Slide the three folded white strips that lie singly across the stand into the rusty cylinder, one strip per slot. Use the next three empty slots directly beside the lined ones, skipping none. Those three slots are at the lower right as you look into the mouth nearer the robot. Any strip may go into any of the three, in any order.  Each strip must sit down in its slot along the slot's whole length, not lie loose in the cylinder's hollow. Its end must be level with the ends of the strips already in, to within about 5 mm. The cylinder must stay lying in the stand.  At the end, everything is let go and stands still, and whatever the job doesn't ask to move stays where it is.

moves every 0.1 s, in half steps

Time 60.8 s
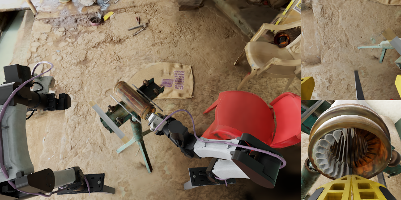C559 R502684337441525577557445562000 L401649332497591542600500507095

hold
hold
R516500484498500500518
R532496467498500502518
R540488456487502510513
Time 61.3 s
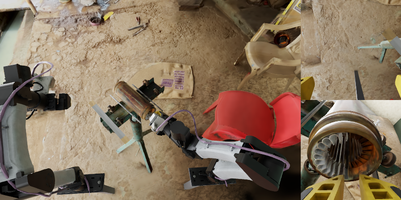C559 R503681336440522577558446561017 L401649332497591542600500507095

R544492452474506514500
R536502455462506515500
R532516457454506514500
R529520460450508515500
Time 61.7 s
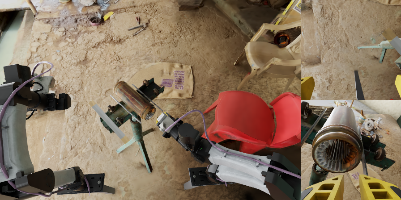C559 R509674331439523576565460564017 L401649332497591542600500507095

R527512462450508517500
R518514469461506511500
R513524478472504504500
R506532485479502497500
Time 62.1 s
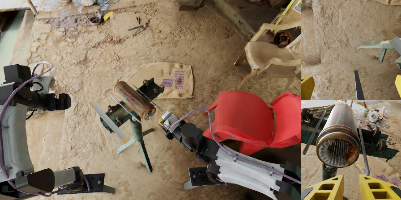C559 R511673328440529574570475567017 L401649332497591542600500507095

R502528488485500496500
R501520490490498497500
R499514490492498499500
R499508492
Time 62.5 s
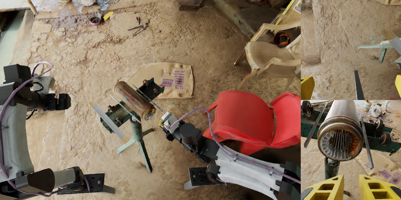C559 R512676327440533573570477568017 L401649332497591542600500507095

R499504494
hold
R500496500
R500494500
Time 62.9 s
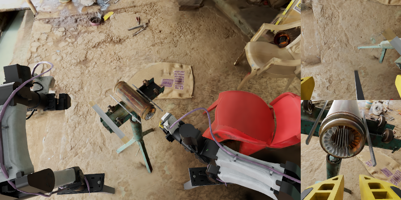C559 R512677327440535572569478569017 L401649332497591542600500507095

R500494500
R500496500
hold
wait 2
R509500519495502509496
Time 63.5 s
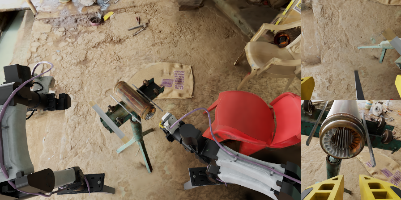C559 R512676326439534572569478569017 L401649332497591542600500507095

R515502532490502514495
R518504542486504518500
R513506535484500518500
R503504524487496520500
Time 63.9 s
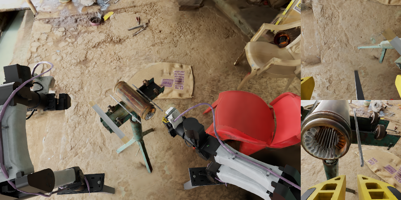C559 R515678332440535572573487567013 L401649332497591542600500507095

R500500518490496517500
R500498516492496515500
R502500516494498513500
R504500518494498513500
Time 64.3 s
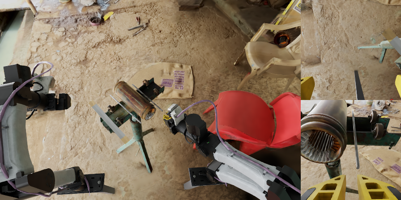C559 R516678335437535570573494568013 L401649332497591542600500507095

R504500518494498513500
R502500514495500511500
R499498508497498506500
R499498504
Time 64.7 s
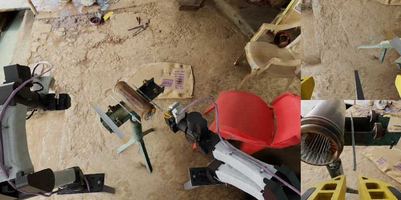C559 R517678336436534569573500569013 L401649332497591542600500507095

R501498506
R503498506
R503498508
R503498506
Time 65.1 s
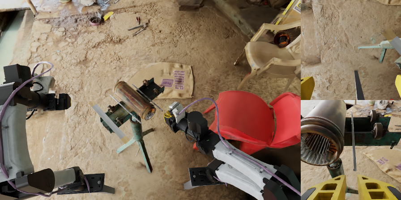C559 R517678337435534568572500569013 L401649332497591542600500507095

R501498504
hold
hold
hold
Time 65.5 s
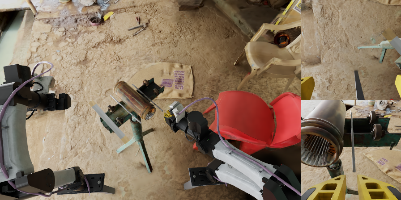C559 R517678337435533568572501569013 L401649332497591542600500507095

hold
hold
R490508517
R480514533
R480512531
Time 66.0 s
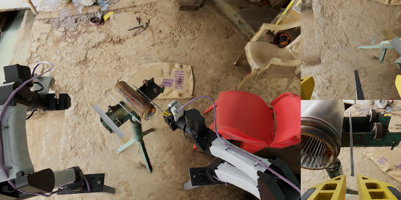C559 R515679339435534568573501569013 L401649332497591542600500507095

R477506527
R477492523507498505500
R475492526505498503500
R480498519
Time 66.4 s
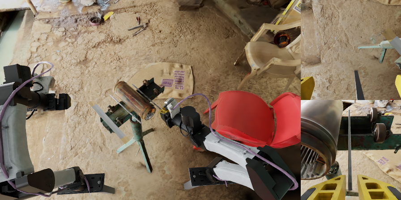C559 R512682344436535568573501569013 L401649332497591542600500507095

R484498514
R485500510
R485504510
R485504510
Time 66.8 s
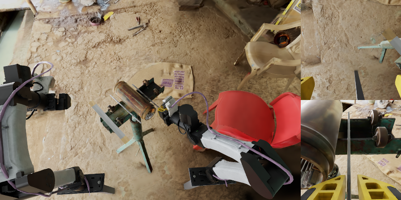C559 R510682346435535568573501569013 L401649332497591542600500507095

R486504512
R489502508
R492500503
R496500499
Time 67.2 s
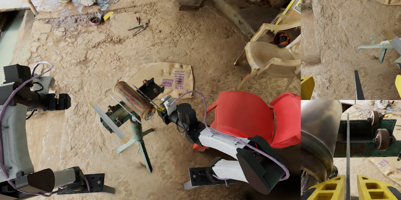C559 R509682348435534568573501569013 L401649332497591542600500507095

R498500498502500500487
R497502496500500500487
R497504496
R497504496
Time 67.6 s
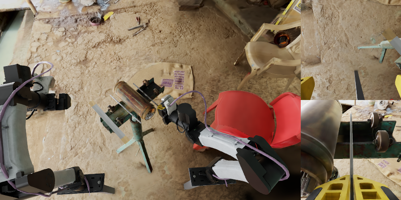C559 R509682348435533568573501569003 L401649332497591542600500507095

R499504496
R500504498
R502504498
R502504498
R502504500
R502506500
R502504500
R502504500
R502504500
R502504500
R502504500
R502504500
R502504500
R502504498
R502504500
R500504498
R500504498
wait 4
R507476493
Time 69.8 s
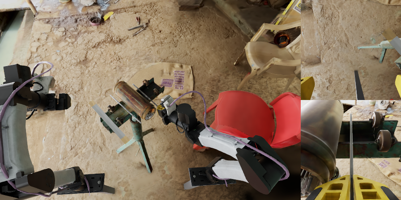C559 R508682348435534568572501569003 L401649332497591542600500507095

R514448486
R534420465
R548398451
R548410439501498496498
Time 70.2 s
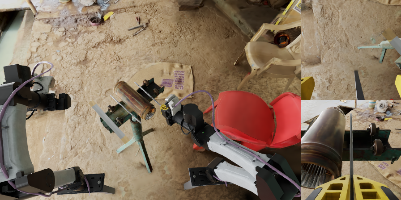C559 R513670342434530569572501569003 L401649332497591542600500507095

R543438432500498486498
R534474439495498480498
R525486432496498474498
R524482426500500470498
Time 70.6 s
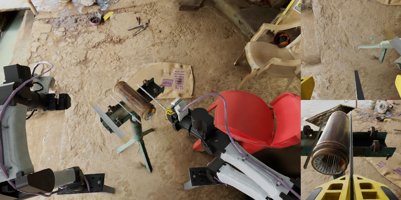C559 R517664331434534567571497570003 L401649332497591542600500507095

R522474428502500471498
R529468431506504471498
R535472433508506469498
R535480443506508471498
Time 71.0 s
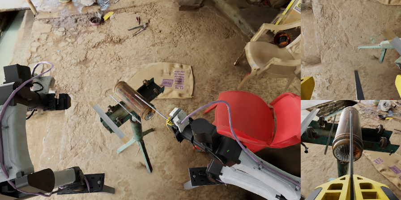C559 R516659318435539565566487574003 L401649332497591542600500507095

R549478447508512471498
R561474447508516471498
R554478464505514477498
R561478472507518477498
